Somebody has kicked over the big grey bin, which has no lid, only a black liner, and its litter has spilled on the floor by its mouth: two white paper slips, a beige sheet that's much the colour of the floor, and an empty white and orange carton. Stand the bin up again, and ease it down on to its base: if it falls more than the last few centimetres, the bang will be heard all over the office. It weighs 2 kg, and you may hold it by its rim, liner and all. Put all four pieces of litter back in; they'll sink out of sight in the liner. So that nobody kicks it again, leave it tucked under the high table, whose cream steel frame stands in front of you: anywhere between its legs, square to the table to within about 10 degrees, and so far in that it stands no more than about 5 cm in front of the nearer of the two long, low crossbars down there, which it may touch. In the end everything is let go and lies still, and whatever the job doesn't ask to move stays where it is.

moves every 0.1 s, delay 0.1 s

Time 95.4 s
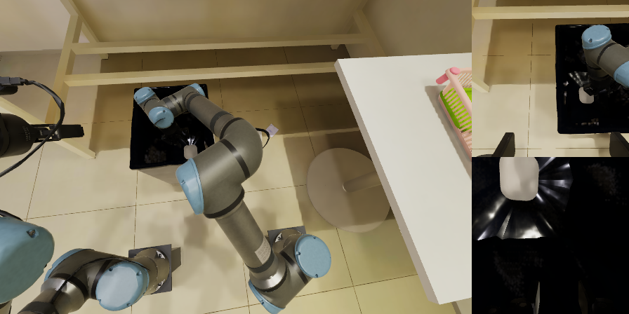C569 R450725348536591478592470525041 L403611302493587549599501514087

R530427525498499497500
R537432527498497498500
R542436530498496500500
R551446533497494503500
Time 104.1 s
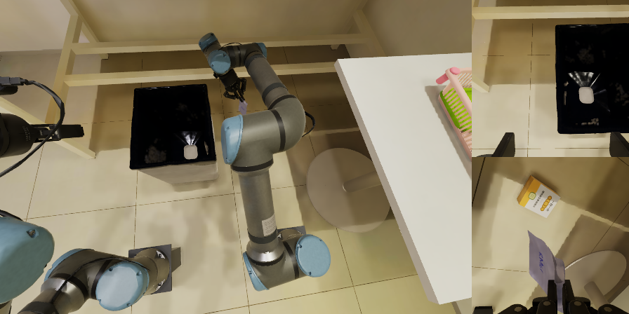C569 R518702401552583480575466556008 L403611302493587549599501514087

R447444470508501499492
R447444469509500499492
R447446466510499500492
R447449465510499501492
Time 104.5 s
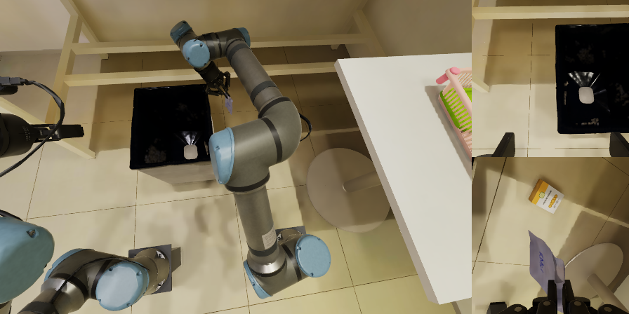C569 R499682389554583488575459552008 L403611302493587549599501514087

R445454461510499503492
R443459459510499503492
R440476454509499504492
R439491453508499504492
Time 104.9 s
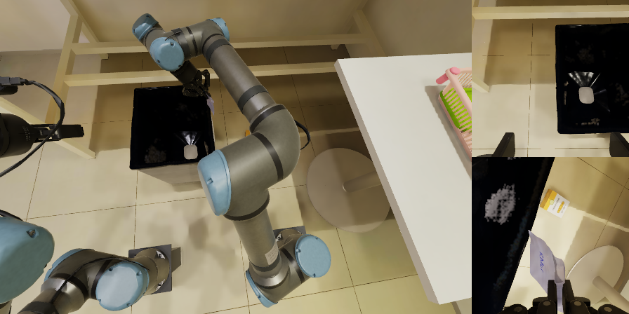C569 R479666375551586499576455547008 L403611302493587549599501514087

R445522455504499505492
R452541459502499504492
R466563467498500504492
R474570473497500504492
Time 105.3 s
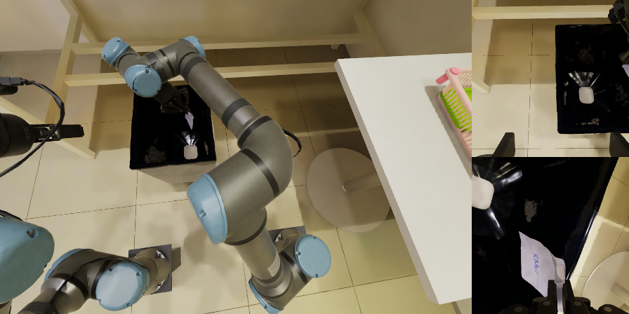C569 R460674359546589504578457546008 L403611302493587549599501514087

R483578480495500503492
R485579482495500503492
R488580484494500503492
R488580484494500503492
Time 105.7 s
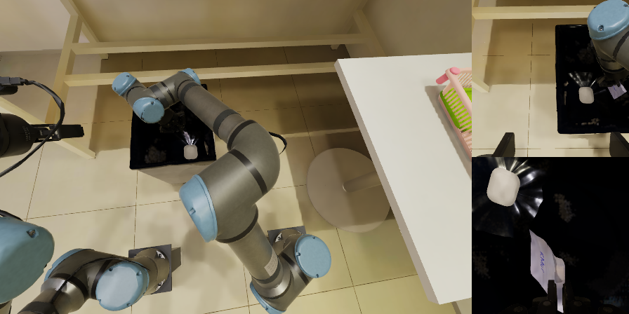C569 R453702351543590499580463548008 L403611302493587549599501514087

R488580483494499503492
R488580483494500503492
R489580483494500503492
R488580484494500503492
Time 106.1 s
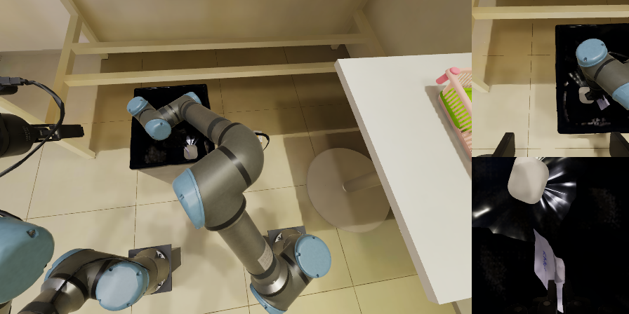C569 R449731345539592492581470551008 L403611302493587549599501514087

R488580484494499503492
R488580484494500503492
R489573485494500503492
R490567486495500502492
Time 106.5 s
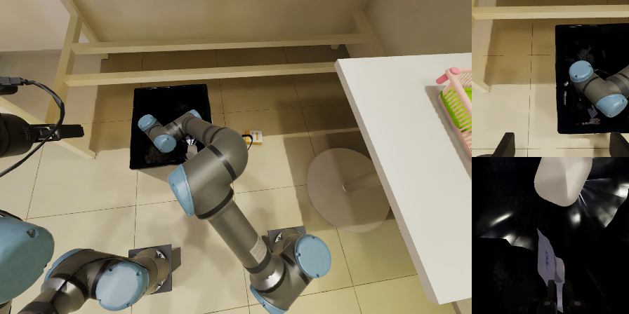C569 R445760339536592485582477553008 L403611302493587549599501514087

R492550490496499502492
R494537493
R497518497
R499508499
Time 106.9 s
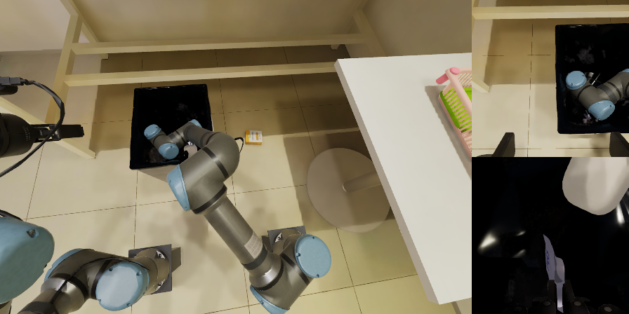C569 R442778335534592481582481554008 L403611302493587549599501514087

hold
hold
hold
hold
R500500500499500500524
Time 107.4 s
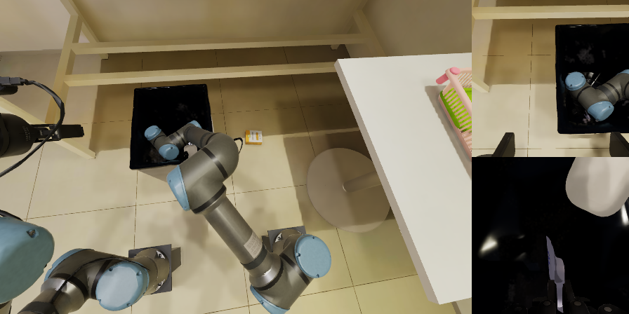C569 R442779335534592481582481554008 L403611302493587549599501514087

R500499500499500500524
R500498500499500500526
R501497500500500500514
R502487501
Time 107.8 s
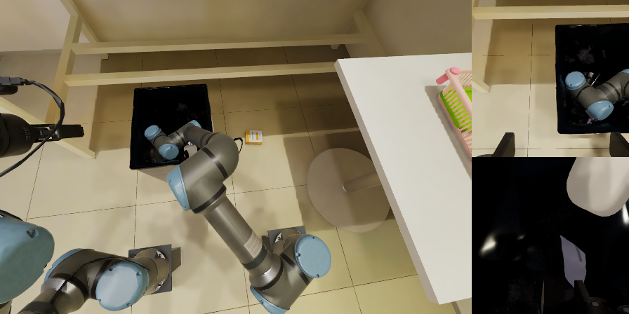C569 R442779335534592480582482554033 L403611302493587549599501514087

R503477503
R506457507501500499500
R509444509
R512428511501500498505
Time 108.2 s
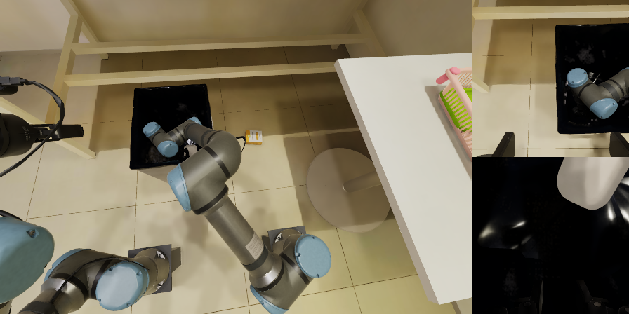C569 R444769336534592481582481554035 L403611302493587549599501514087

R513422512500500498505
R514419513501500497507
R514419513
R515419514501501498505
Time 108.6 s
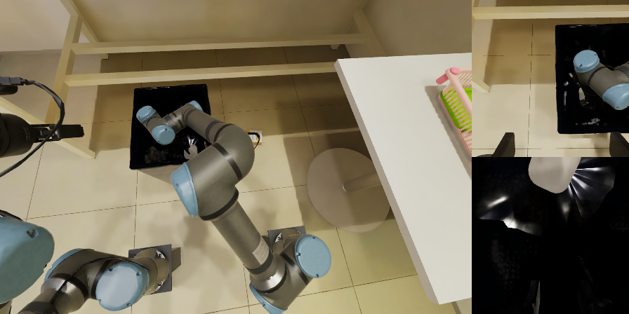C569 R448742340537591481581478554041 L403611302493587549599501514087

R517419514501502498500
R521421516502505498500
R525422518503508499500
R534427522505513500500
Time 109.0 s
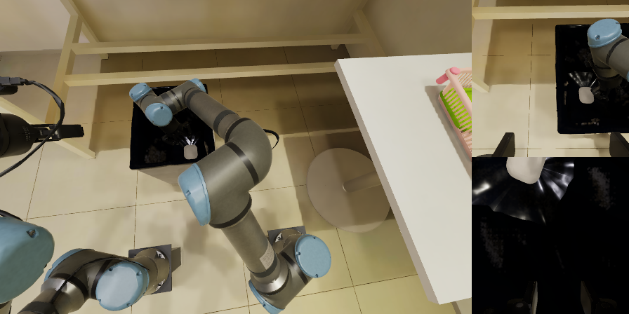C569 R455713345539590481583475551045 L403611302493587549599501514087

R540432524506516500500
R550443528509524501505
R556452530510529501505
R565468533513536503500
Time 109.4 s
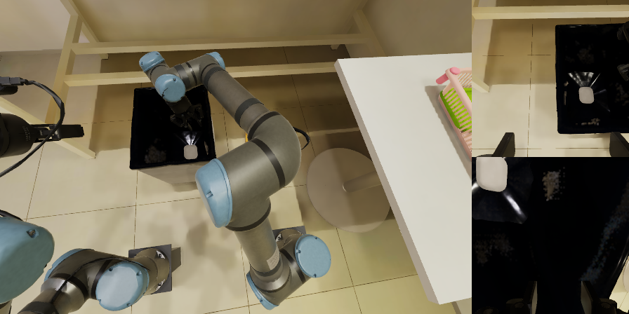C569 R470691355534592480592472527047 L403611302493587549599501514087

R569480534513538504500
R570500534514541504500
R568512535514541502500
R564531533513539501500
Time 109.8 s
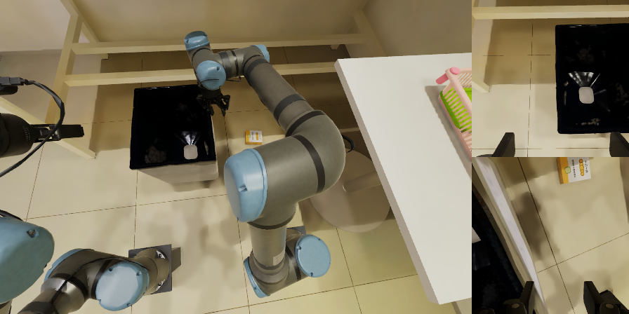C569 R495686368521596483594476476050 L403611302493587549599501514087

R561539532512537500500
R554551528511534499500
R549556526510532498500
R543564523508530498500
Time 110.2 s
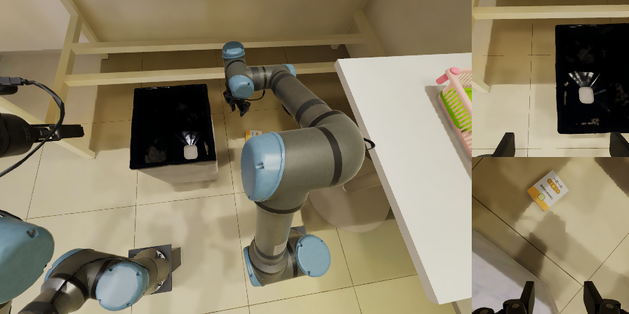C569 R517701380514598490572483433050 L403611302493587549599501514087

R541566522508528498500
R538569521507527498500
R537569520507526497500
R536570520506526497500
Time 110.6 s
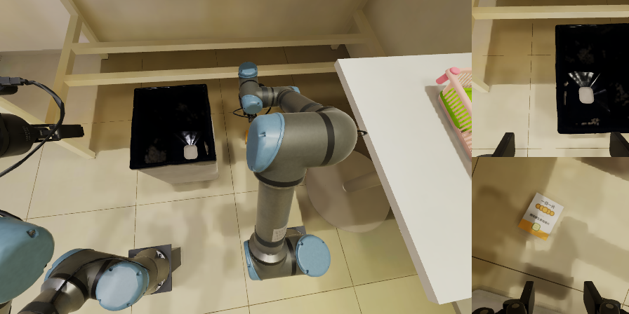C569 R531725388514599496543490410050 L403611302493587549599501514087

R536570519507526497500
R534565518506524498500
R531559518506522498500
R523543513504515499500
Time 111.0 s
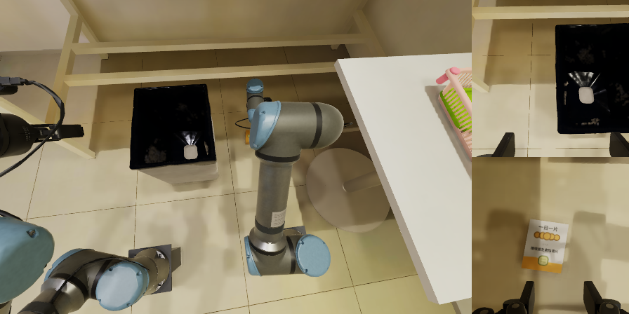C569 R544750396517599499512497401050 L403611302493587549599501514087

R516531509503511499500
R508514504501505499500
R503506502
hold
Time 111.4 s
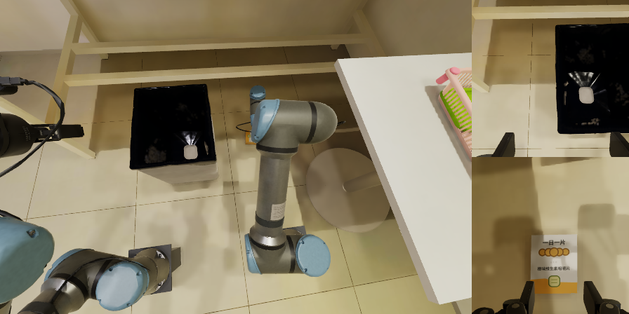C569 R549761399518598500500500400050 L403611302493587549599501514087

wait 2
R506506501
R511513501
R524527501
R531535501
